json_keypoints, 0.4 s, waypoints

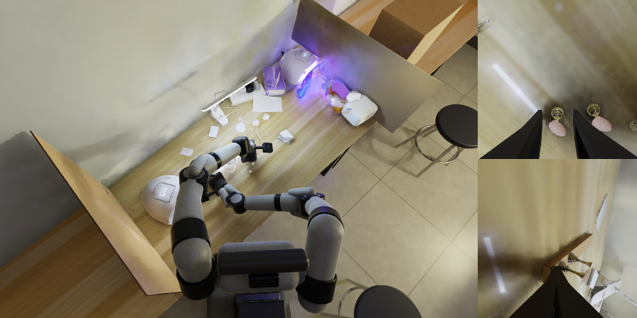R 419 163 15, 68 50 -54, 43 32 84, 0. L 503 -30 17, 3 -22 -98, -100 0 -3, 27. Camera -39 50 1174, 42 -2 -91, -4 -100 0
{"right": {"points": [337.6, 102.4, 79.2, 414.8, 159.4, 6.5, 423.4, 165.9, 23.4]}, "left": {"points": [498.7, -4.4, 133.9, 479.2, -30.3, 16.0, 526.4, -30.2, 17.6]}}

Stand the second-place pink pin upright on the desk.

{"right": {"points": [336.8, 100.7, 75.9, 412.8, 156.4, 0.9, 421.7, 163.1, 17.5]}, "left": {"points": [500.1, -5.8, 136.0, 482.2, -32.3, 17.9, 530.2, -32.2, 20.4]}}
